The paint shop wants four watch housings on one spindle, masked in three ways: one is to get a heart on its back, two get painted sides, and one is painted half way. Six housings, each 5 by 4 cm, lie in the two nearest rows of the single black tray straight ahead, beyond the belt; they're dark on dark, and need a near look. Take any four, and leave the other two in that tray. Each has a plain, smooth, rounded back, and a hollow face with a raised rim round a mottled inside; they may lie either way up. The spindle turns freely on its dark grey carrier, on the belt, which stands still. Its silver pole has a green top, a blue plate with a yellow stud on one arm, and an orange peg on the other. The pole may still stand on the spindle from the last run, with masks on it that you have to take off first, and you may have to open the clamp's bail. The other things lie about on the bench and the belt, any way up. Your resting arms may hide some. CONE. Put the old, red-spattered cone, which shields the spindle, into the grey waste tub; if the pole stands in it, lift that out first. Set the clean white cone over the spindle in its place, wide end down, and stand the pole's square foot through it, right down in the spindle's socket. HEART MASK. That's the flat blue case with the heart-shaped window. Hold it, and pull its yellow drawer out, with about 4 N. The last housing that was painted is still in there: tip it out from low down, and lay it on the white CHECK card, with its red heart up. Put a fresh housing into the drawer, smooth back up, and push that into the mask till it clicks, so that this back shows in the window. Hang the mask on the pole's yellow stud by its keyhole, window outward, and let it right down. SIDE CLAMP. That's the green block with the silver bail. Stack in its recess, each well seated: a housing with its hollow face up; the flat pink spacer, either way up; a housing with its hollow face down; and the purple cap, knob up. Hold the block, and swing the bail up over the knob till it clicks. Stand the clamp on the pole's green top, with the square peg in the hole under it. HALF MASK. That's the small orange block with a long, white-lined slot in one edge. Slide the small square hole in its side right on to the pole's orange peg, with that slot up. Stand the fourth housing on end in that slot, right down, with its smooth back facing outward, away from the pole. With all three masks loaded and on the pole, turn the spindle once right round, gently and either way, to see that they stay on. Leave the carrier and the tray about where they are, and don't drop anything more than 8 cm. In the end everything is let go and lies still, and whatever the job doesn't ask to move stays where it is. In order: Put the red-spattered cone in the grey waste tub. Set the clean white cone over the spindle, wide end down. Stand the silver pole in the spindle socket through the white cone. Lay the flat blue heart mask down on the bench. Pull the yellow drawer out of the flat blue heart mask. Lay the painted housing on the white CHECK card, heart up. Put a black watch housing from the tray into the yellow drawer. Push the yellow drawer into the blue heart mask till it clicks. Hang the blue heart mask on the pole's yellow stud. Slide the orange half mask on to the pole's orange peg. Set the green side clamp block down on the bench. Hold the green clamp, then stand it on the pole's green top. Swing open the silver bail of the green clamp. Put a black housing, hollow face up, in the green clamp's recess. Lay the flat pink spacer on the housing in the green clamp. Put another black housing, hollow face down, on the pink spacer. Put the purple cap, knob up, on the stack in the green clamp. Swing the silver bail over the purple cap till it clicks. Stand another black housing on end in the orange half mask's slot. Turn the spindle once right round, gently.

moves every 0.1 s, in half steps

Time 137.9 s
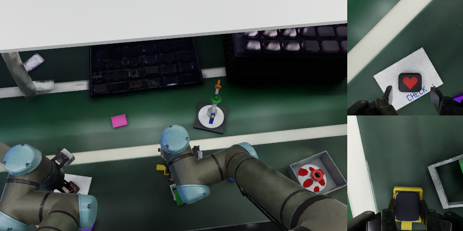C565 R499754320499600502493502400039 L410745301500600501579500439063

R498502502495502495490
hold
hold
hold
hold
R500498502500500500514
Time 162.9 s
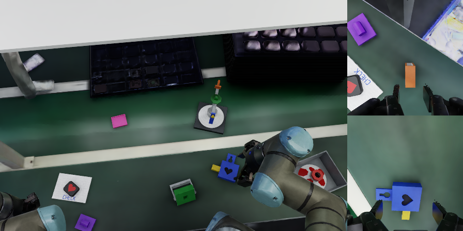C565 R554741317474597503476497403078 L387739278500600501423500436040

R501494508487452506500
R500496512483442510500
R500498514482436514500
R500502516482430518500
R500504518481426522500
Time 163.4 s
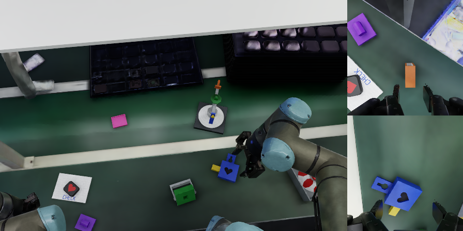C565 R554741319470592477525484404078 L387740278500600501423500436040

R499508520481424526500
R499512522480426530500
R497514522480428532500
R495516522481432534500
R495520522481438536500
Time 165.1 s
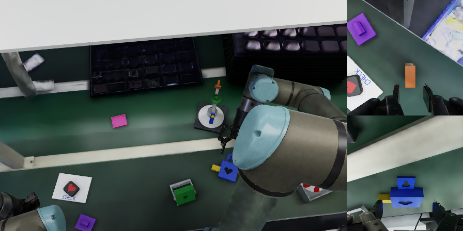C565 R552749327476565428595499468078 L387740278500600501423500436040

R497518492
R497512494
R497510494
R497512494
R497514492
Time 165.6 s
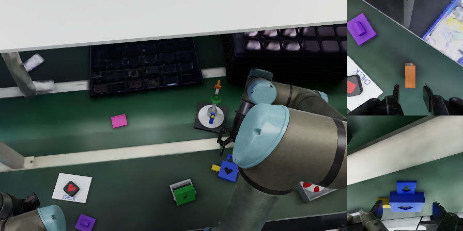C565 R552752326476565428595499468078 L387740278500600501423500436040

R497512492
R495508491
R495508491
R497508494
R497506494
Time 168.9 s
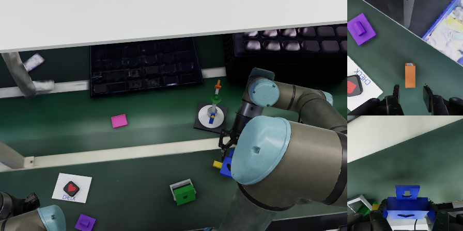C565 R550743321476564427595500468063 L387740278500600501423500436040

R500476500
hold
hold
R495492509517498496490
R488486517532498490490
R481480520544498488490
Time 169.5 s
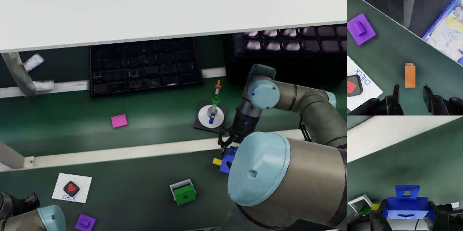C565 R549740323479573436595500469063 L387740278500600501423500436040

R480480518542498487490
R482480518544498490490
R481482520544496488490
R481480520544498488490
R481480520542498487490
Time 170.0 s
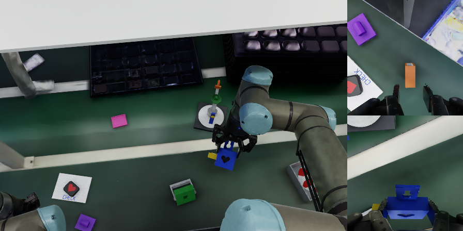C565 R545735328488593464596501471063 L387740278500600501423500436040

R484480518542498487490
R484480518544496488490
R482480518544496488490
R481480520544498488490
R481480520542498487490
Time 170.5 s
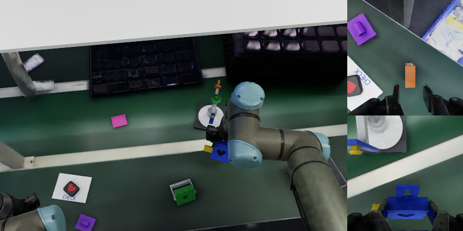C565 R541731333498600498596502473063 L387740278500600501423500436040

R483478520544498488490
R483478520544496488490
R482478518544498488490
R482478518542498489490
R482478518542498489490
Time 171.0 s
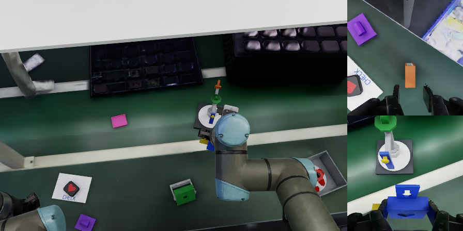C565 R537726337507595532597501475063 L387740278500600501423500436040

R483478520542496487490
R482478518544498488490
R482478518544498488490
R482480518544498490490
R489488511527498491490
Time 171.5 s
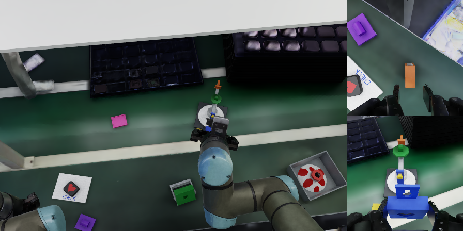C565 R533720342514578562598500478063 L387740278500600501423500436040

R496496503510498497490
hold
hold
hold
hold
R500512518
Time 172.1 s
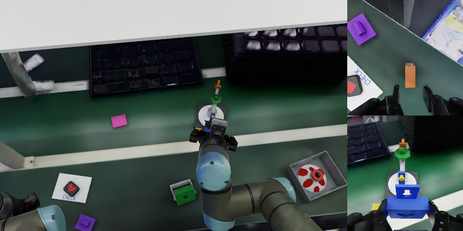C565 R532720342514576563598500479063 L387740278500600501423500436040

R497540552498500498490
R497556566
R498540544
R500512512
hold
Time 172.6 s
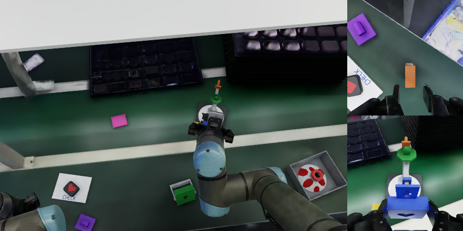C565 R532727350515577563598499478063 L387740278500600501423500436040

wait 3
R500500502
R501500504
R501500506
R503502506
R501502506
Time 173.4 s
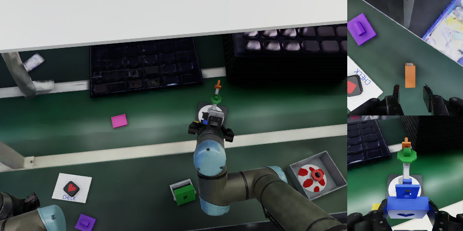C565 R532727351514577563598499479063 L387740278500600501423500436040

R501500506
R501500506
R501500506
R503502506
R501500506
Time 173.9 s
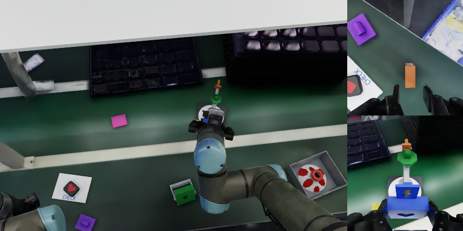C565 R532727353514577563598499479063 L387740278500600501423500436040

R503502506
R501500506
R503502506
R501500506
R501502506
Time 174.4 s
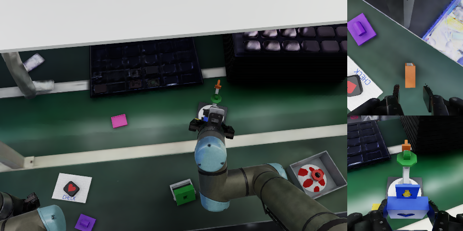C565 R533727354514576563598499479063 L387740278500600501423500436040

R501500504
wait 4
R500502500
R500504500
R500506500
R500508498
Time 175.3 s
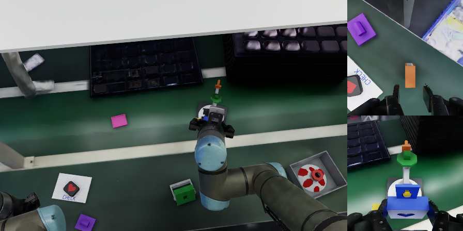C565 R533728355514576563598499479063 L387740278500600501423500436040

R500508498
R500508498
R500508500
R500508498
R500508498
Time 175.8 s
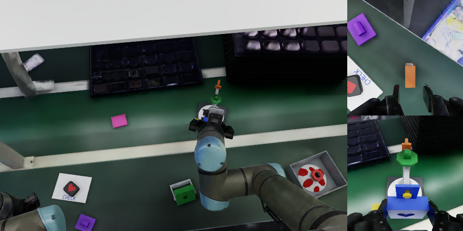C565 R533729354514576563598499479063 L387740278500600501423500436040

R500506498
R500506500
R500506498
R500508498
R500508498
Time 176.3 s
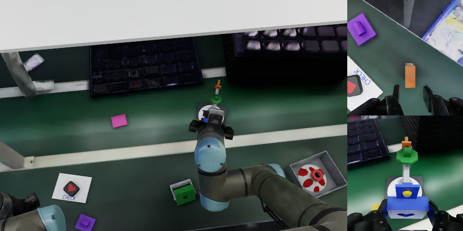C565 R533730354514576563598499479063 L387740278500600501423500436040

R500506500
R500504498
hold
hold
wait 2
R500500500500500500515
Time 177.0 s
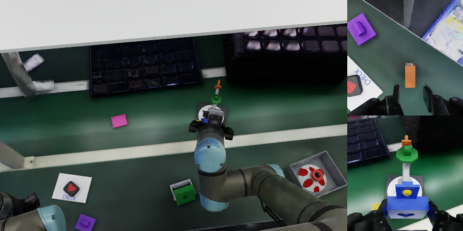C565 R533731354514577563598499479063 L387740278500600501423500436040

R500500500500500500515
R500500500500500500515
R500500500500500500508
R493466473
R487432444
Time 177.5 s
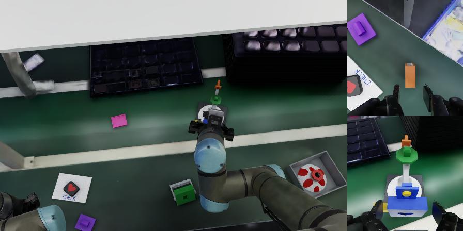C565 R532728352515577562598499478077 L387740278500600501423500436040

R488438450
R495474479
hold
hold
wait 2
L502508498500500500495
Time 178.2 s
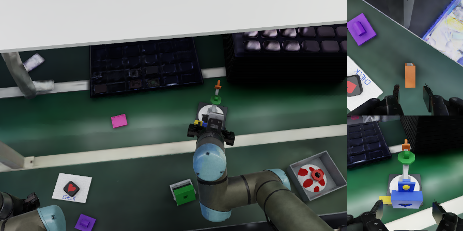C565 R531723347514577563598499478077 L387740278500600501423500436040

L503514494500500500495
L505518495500500500495
L505518495
L504516497
L502516496
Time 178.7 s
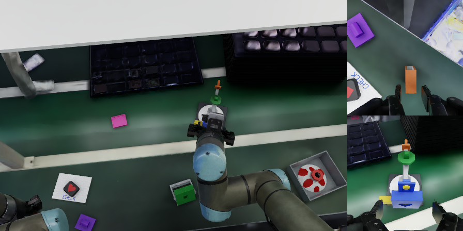C565 R531723347514577563598499479077 L388743277500600501423500436035

L500512498
L500514498
L500512500
L500512500
L500508500
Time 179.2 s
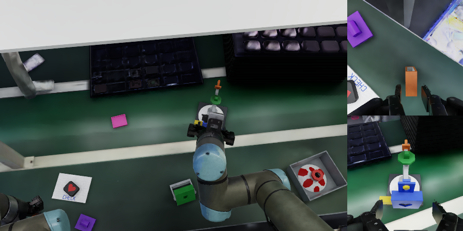C565 R531723347514577563598499479077 L388746277500600501423500436035

L500508498
L500508498
L500508498
L500506500
L500506500
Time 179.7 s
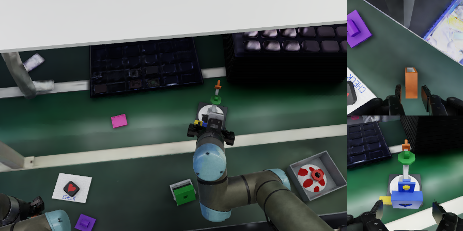C565 R531723347514577563598499479077 L388747277500600501423500436035

L500506500
L500508498
L500506498
L500506498
L500506500
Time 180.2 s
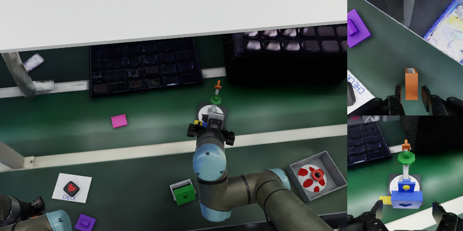C565 R531723347514577563598499479077 L388748277500600501423500436035

L500508500
L500506500
L500504498
hold
hold
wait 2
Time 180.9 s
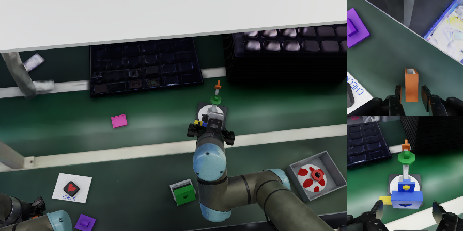C565 R531723347514577563598499479077 L388749277500600501423500436035

L500502500500500500476
L500500500500500500476
L500500500500500500476
L500500500500500500491
L500500502500500500491
L500498502500500500491
L500470500
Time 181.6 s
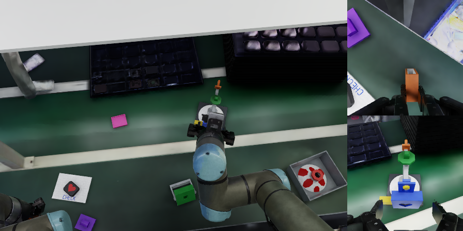C565 R531723347514577563598499479077 L388749277500600500423500436019

L500440500
L500416502
L500416502
L500448500
L500478500
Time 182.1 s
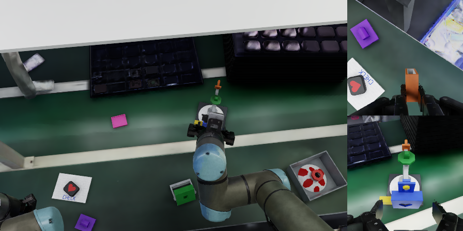C565 R531723347514577563598499479077 L388734277500600501423500436019

hold
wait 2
L526476532489492494490
L550452563475486491490
L571432590468480486490
L569434588468480486490
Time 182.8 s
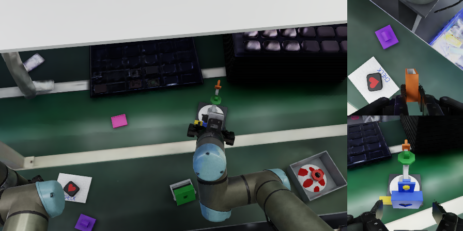C565 R531723347514577563598499479077 L397726287507599486429495430020

L569434588468480486490
L569434588468482486490
L570436586468482486490
L569434588468480486490
L569434588467480488490
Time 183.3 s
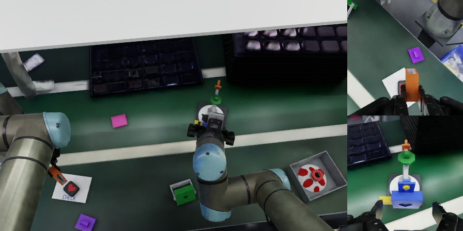C565 R531723347514577563598499479077 L412711307521591464439483422020

L569434588467480488490
L572434586468480486490
L571434588466480485490
L571434588468480486490
L569434588468482486490
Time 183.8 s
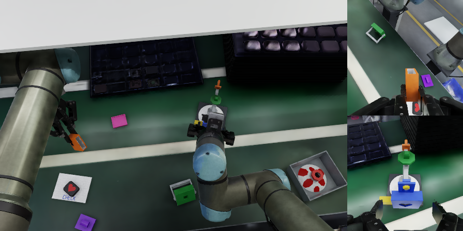C565 R531723347514577563598499479077 L428695327537576447449469420020

L543458556479488491490
L519484525491494495490
hold
hold
hold
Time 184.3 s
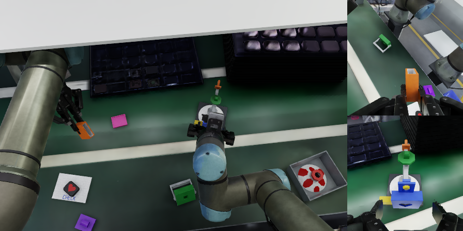C565 R531723347514577563598499479077 L432692332542571443451465420020

hold
R492498501499502504500
R467496506500502514500
R430488513500500530500
R393482516498500544500
R363472512495500556500
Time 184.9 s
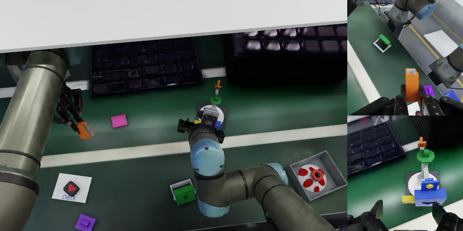C565 R518720349499579562596518478077 L432692332542571443451465420019

R338462505490502563500
R321450493483502570500
R311440477474502573500
R311428461466500572500
R319418448461500570500
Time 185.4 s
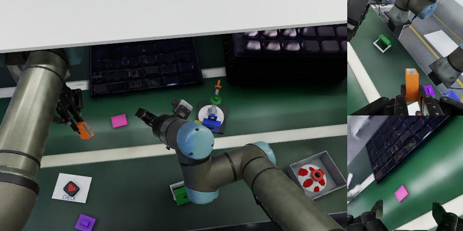C565 R477708345456576548572561469077 L432692332542571443451465420020

R333412438458498563500
R350412432456498557500
R372416431458496547500
R397424436461496537500
R426440448470496526500
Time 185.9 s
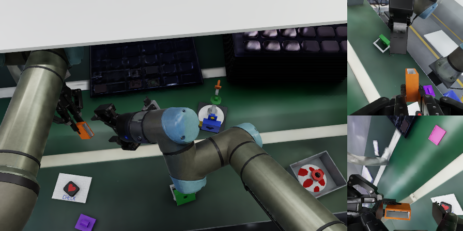C565 R446689330427565523547571447077 L432692332542571443451465420020

R456462466482498516500
R482484486491500507500
R496496498
hold
hold
hold
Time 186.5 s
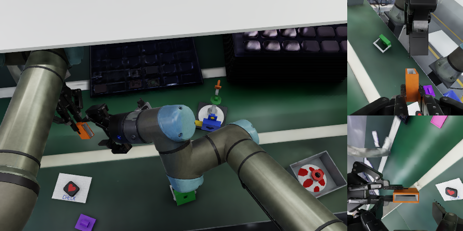C565 R442686327424562519543570443077 L432692332542571443451465420020

R495504505500500500486
R493508509500500500486
R489512511500500500486
R489512509
R489510507
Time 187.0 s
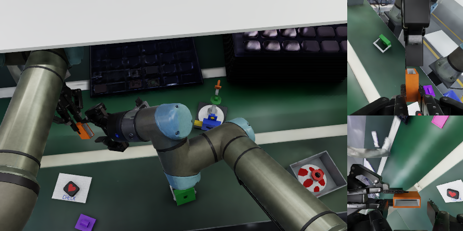C565 R441688329424562519543570443063 L432692332542571443451465420020

R491508507
R492508503
R492508503
R492506501
R492506503
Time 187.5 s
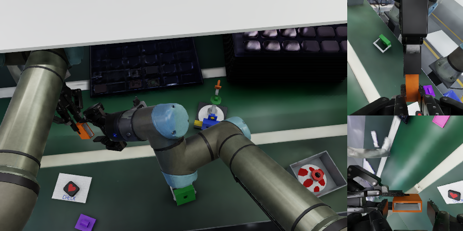C565 R439689330424562519543570443063 L432692332542571443451465420020

R492504501
R494504501
R494504501
R494504501
R494504501
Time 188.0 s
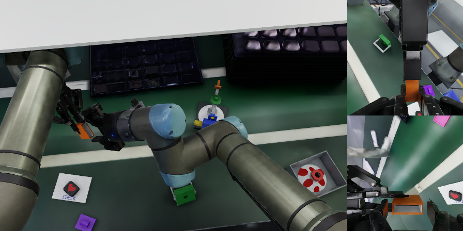C565 R438690330424562519543570443063 L432692332542571443451465420020

R496502501
R496502501
R496502501
R494504499
R496504501
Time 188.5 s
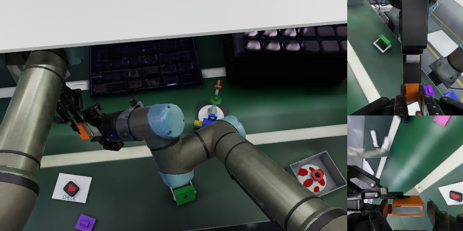C565 R437691331424562519543570443063 L432692332542571443451465420020

R494504501
R496502501
R496502501
R496502499
hold
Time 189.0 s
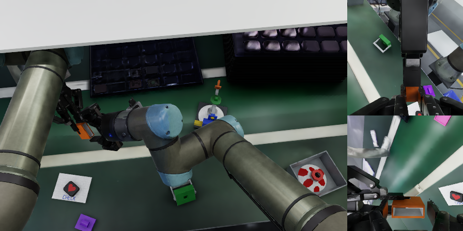C565 R436692331424562519543570443063 L432692332542571443451465420020

hold
hold
hold
R500500500500500500476
R500500500500500500476
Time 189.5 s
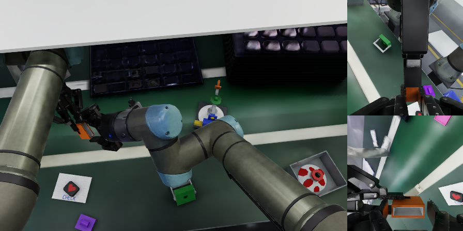C565 R436692331424562519543570443056 L432692332542571443451465420020

R500500500500500500476
R500500500500500500490
R500500500500500500491
R500500500500500500491
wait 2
L500498500500500500519
L500498500500500500519
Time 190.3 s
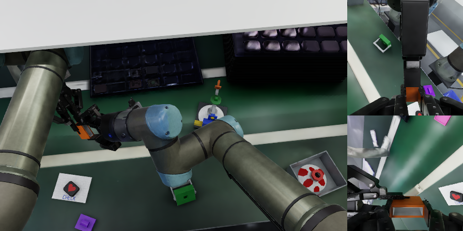C565 R436692331424562519543570443049 L432692332542571443451465420024

L500498500500500500519
L500498502500500500511
L487476521
L473456537
L476464533
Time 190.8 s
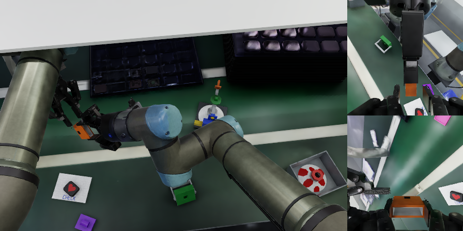C565 R436692331424562519543570443048 L430687336542571444452465420039

L490488513
hold
hold
R501502504500502500490
R508504515496508499490
R518508531490516499490
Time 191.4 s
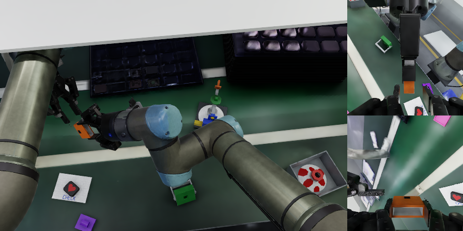C565 R436692332425563520542569441049 L429686337542571444452465420039

R532512547482524498490
R542518562476532497490
R553522573472540496490
R564524585468548496490
R577526591466554496490
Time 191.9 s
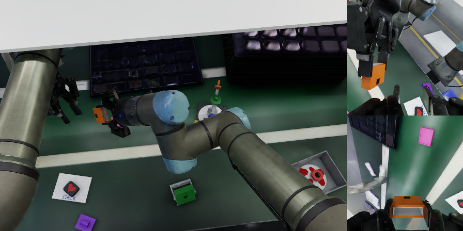C565 R447697348434569528522554419049 L429686337542571443451465420039

R588528596464560497490
R600530598462566497490
R610530599462570499490
R621530596462574499490
R629530593464578501490
